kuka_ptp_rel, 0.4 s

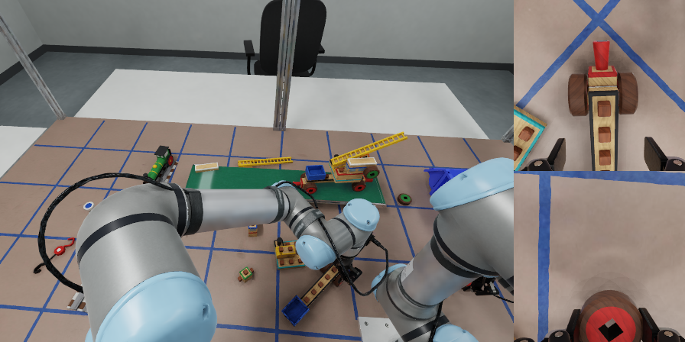R joints 24 -97 146 -140 -89 20, 245 -598 33, 0 0 -100, -100 -6 0, 52. L joints -143 -109 -105 -58 90 -7, 223 -158 94, -4 1 -100, -73 -68 2, 72. Camera -110 57 897, 67 3 -74, 6 -100 1

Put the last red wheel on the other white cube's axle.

R: PTP_REL {A1 -0.12, A2 -0.05, A3 0.06, A4 0.00, A5 0.00, A6 -0.11}
R: GRIP(11.7)
L: GRIP(71.5)
